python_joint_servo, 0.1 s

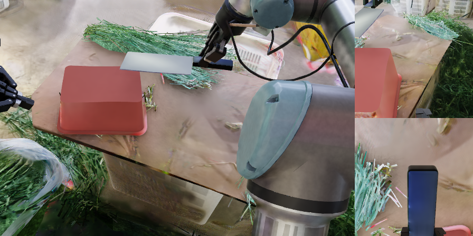R joints 80 -50 60 -100 -70 -88, 786 -211 182, 6 33 -94, -98 19 0, 27. L joints 88 -61 95 -128 -145 266, 637 197 173, 0 -82 -57, -100 0 0, 0. Camera 6 -1 847, 65 -14 -75, -9 -99 10
right.servo_j([1.399, -0.880, 1.043, -1.739, -1.223, -1.543])
right.gripper.move(0.027)
left.servo_j([1.535, -1.059, 1.656, -2.226, -2.533, 4.644])
left.gripper.move(0.000)

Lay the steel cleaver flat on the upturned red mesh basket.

right.servo_j([1.548, -0.827, 0.943, -1.709, -1.224, -1.497])
right.gripper.move(0.000)
